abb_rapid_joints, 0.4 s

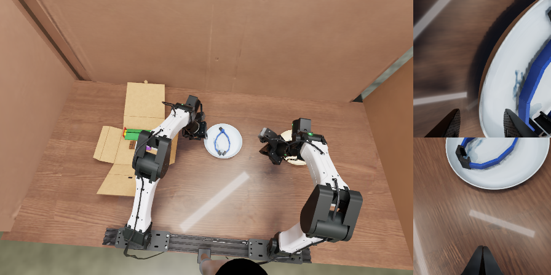R joints -6 102 74 -54 -36 -65, 362 -192 135, 21 53 -82, 88 -46 -8, 0. L joints -15 137 108 -54 22 -18, 452 60 39, 1 -42 -91, 2 -91 42, 33. Camera 17 28 932, 44 2 -90, 8 -100 2
T_ROB_R: MoveAbsJ [-5.8,101.9,73.9,-54.1,-35.7,-65.4], vmax, fine, tool0;
T_ROB_R: g_MoveTo 0.0;
T_ROB_L: MoveAbsJ [-15.1,137.0,107.8,-54.0,22.4,-17.9], vmax, fine, tool0;
T_ROB_L: g_MoveTo 33.5;

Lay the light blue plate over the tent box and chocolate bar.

T_ROB_L: MoveAbsJ [-15.7,138.1,107.2,-51.5,22.2,-18.5], vmax, fine, tool0;
T_ROB_L: g_MoveTo 33.1;
